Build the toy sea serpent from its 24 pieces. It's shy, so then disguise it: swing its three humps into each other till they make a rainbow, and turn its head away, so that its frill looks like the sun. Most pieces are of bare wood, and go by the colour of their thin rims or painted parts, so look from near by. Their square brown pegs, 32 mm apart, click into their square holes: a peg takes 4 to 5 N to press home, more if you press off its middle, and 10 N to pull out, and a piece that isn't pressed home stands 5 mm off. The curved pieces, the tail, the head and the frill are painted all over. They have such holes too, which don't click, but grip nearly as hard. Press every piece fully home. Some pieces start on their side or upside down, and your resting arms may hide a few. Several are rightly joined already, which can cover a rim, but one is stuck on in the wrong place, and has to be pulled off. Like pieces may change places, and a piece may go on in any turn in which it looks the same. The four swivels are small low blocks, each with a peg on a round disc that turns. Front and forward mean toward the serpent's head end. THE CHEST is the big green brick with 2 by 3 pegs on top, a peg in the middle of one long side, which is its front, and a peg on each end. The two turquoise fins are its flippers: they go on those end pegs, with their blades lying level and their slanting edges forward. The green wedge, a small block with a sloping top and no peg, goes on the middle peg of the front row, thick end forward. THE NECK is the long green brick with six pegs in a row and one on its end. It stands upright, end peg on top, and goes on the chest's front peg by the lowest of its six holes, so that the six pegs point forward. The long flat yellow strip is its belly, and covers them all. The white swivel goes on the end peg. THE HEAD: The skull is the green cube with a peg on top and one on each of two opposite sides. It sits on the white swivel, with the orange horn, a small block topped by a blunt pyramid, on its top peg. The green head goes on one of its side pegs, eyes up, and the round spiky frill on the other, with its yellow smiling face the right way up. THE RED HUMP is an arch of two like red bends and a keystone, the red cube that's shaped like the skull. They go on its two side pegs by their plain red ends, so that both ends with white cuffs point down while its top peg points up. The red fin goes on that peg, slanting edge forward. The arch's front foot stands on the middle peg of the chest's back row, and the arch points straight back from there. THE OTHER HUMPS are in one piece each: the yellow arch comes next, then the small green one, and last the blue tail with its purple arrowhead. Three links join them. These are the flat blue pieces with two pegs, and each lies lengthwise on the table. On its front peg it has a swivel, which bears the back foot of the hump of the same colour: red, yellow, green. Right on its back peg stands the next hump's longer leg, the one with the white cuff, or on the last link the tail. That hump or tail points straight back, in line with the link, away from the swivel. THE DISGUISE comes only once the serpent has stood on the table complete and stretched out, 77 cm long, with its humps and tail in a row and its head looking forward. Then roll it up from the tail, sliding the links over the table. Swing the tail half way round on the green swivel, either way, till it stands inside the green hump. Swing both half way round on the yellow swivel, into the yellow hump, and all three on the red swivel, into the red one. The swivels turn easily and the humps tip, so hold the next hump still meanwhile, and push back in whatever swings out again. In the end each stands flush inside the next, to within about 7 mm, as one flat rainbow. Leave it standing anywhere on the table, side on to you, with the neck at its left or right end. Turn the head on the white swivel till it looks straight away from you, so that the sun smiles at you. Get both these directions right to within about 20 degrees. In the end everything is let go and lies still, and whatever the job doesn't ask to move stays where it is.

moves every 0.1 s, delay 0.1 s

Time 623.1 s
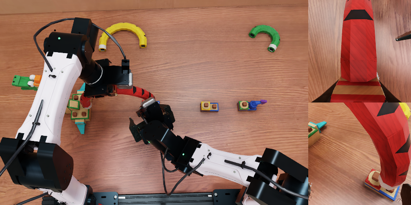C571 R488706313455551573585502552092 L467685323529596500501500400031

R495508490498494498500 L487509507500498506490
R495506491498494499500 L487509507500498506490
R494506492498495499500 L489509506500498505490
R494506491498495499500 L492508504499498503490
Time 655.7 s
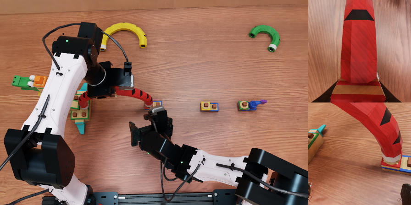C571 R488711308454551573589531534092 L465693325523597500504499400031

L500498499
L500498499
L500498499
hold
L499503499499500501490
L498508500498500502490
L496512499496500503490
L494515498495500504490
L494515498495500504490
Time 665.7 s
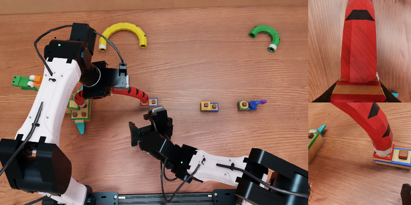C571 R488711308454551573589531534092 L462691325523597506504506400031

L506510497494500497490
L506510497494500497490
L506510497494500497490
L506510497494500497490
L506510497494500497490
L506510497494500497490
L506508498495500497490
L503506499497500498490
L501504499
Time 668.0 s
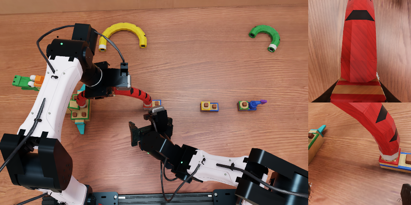C571 R488711308454551573589531534092 L464693325526596503503502400031

L503499497
L503497499
L503496499
L503496499
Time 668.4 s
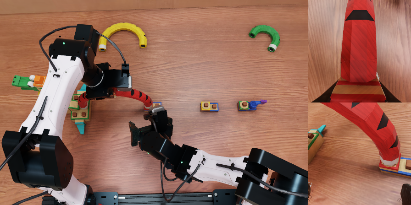C571 R488711308454551573589531534092 L465694324526597501503500400031

L503496499
L503496499
L502496499
L501496499
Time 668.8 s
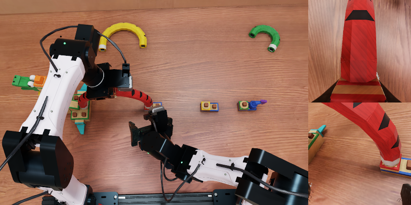C571 R488711308454551573589531534092 L465694324526597500503500400031

L500496500
L500496500
L500496500
R506503502496501501460 L500496500
R511506504493501503460 L500496500
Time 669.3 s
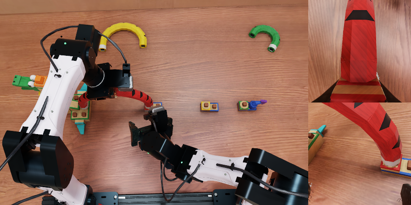C571 R488711308454551573589531534073 L465694324526597500503499400031

R512507506490501505460 L500496500
R514509507489502506460 L500496500
R515514505487501506460 L500496500
R515516503486501506477 L500497500
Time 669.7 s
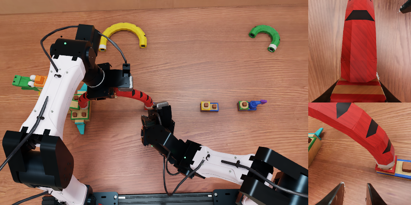C571 R490711311453553571588538530014 L465694324526597500503499400031

R516517502486500505500 L500497500
R516519501485500505500 L500498500
R516520500485500505500
R516520500485500505500
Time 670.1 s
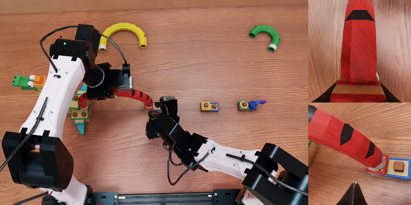C571 R494713315451557566585547522000 L465693324526597501503500400031

R515521500485500505500
R515522500484500504500
R514524500484500504500
R512523502484500505500
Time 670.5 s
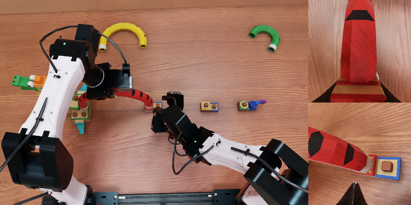C571 R498715317449561560583554515000 L465693324526596501503500400031

R509521504484500505500
R508519506484500506500
R505512509486500507500
R504508511487500508500
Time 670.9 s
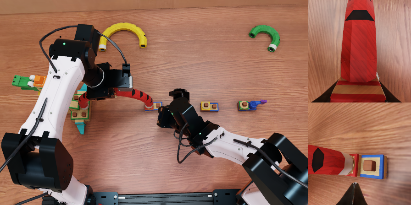C571 R501719320447566554581559507000 L465693324526596501503500400031

R505511509487499508500
R507514507486499507500
R509517504485499506500
R509516504485499507500
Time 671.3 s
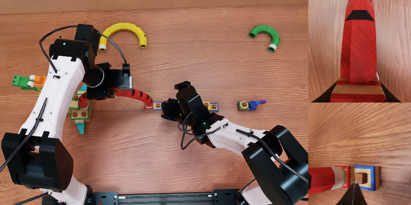C571 R505721324444568548576565498000 L465693324526596501503500400031

R509515505486500507500
R509515505486500507500
R501516502487499506500
R495517500489499506500
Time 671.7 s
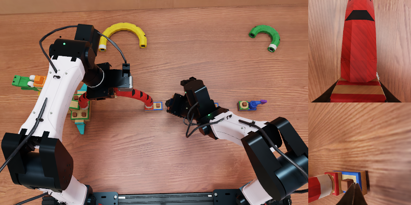C571 R508723327441569542573568490000 L465693324526596501503500400031

R493515498491499504500
R494515497492500503500
R494513499494500503500
R494514499494500503500
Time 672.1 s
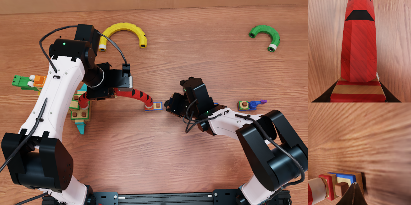C571 R507726327439570538571569486000 L465693324526596501503500400031

R495513498494500502500
R497511495494499502500
R499509493495499502500
R500510491495499501500
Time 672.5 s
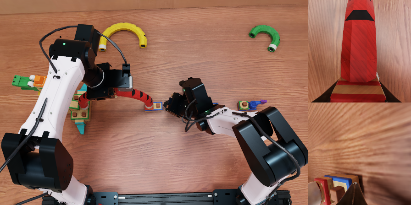C571 R506728327439570537570570484000 L465693324526596501503500400031

R500510492495499501500
R501511491495499500500
R501510492495499500500
R501510492495499500500
R501510492495499500500
R501510492495499500500
R501510492495499500500
R501510493496499500500
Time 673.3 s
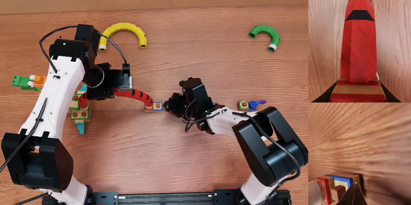C571 R506728326438570536569570483000 L465693324527596501503500400031

R501509494497500500500
R501507495
R501505496
R501505496
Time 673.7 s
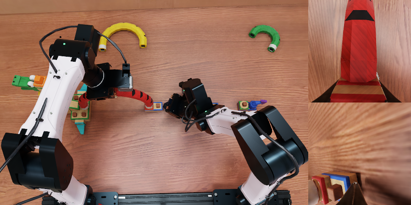C571 R506729326438570535569570482000 L465693324527596501503500400031

R501505496
R501505496
R501505496
R501505496
R502505496
R501504496
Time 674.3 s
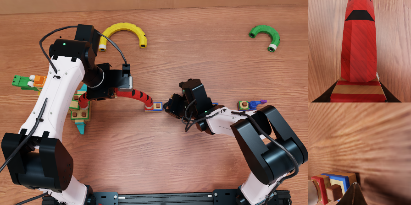C571 R506730326438571535569570482000 L465693324527596501503500400031

R501502498
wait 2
R500500499 L500502500
R499500499 L500505499
R496499499 L500509497498500500490
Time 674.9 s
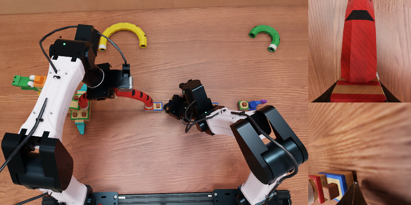C571 R506730325438571534569570481000 L465693324526596501503500400031

R494498499500499501500 L499512497497500501490
R494497499501499502500 L499516496495500501490
R493495500501498502500 L499519494493499501490
R492494500501497502500 L499522493492499501490
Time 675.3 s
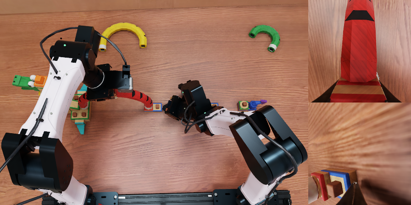C571 R505730324438571534569570481000 L465694323526596501503501400031

R490492500501497503500 L498525491490499502490
R488490500501496504500 L498528490489499502490
R486489500502496504500 L499530490488499502490
R487489500502496504500 L500529492487499502490
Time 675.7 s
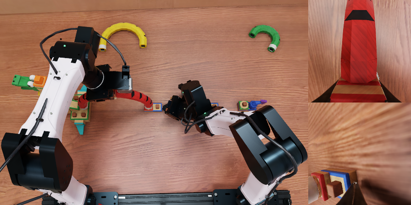C571 R505730324438571534569570481000 L465695323526597501503500400031

R487489499501496504500 L501529493486499502490
R487489499501496504500 L502529493488499503490
R487489500502496504500 L503529490489499503490
R487489500502496504500 L502529488490499503490
R487489499501496504500 L500529485490499502490
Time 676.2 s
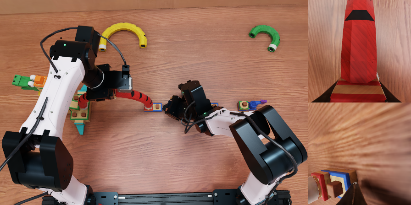C571 R505730324438571534569570481000 L465695323526597501503500400031

R487489499501496504500 L498529486490499501490
R487489500502496504500 L497528488488499500490
R487489500502496504500 L497528491487499500490
R487489499502496504500 L499528494486500500490
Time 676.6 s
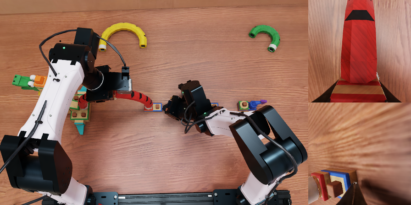C571 R505730324438571534569570481000 L465695323526596502503502400031

R487489499502496504500 L501528493487500501490
R487489499502495504500 L502527492488500503490
R490491500501496503500 L502521493491500503490
R492493500501497502500 L503517494493499502490
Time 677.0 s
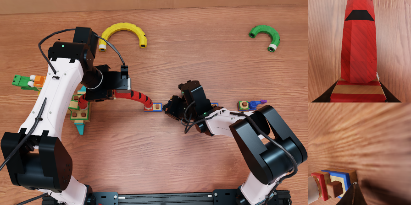C571 R505730324438571534569570481000 L464695323527596501503500400031

R493494501501498502500 L503513496494499502490
R494495501 L503511496495500502490
R495496501501499501500 L503508497497500501490
R497497501 L504505499
R498497502 L504503499499500501490
R499499502500500500500 L504500501
R499499502 L504500500
R499498502 L504500500
R499498502 L504500500
R499498502 L504500501
R499498502 L504500501
R499498502 L504500501
R499498502 L504500501
R499498502 L504500501
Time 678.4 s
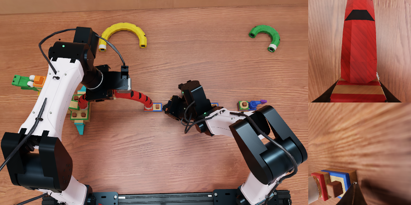C571 R505730324438571534569570481000 L464695323526596501503500400031

R499498502 L504500501
R499498502 L503501501
R499498502 L502501501
R499498502 L502502501
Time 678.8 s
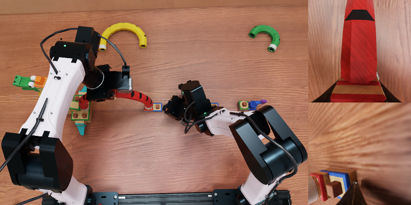C571 R505730324438571534569570481000 L465695323525597501504500400031

R499498502 L502502501
R498497503 L502502501
R498497503 L502502501
R498497503 L502502501
